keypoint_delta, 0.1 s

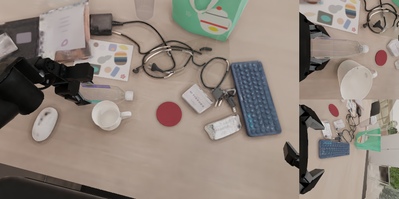R 406 628 88, -12 59 80, 99 5 11, 107. L -213 774 266, 42 91 -3, -5 -1 -100, 59. Camera 810, 0 95 30, 100 0 0

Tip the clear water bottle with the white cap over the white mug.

L493498512498501511503500481
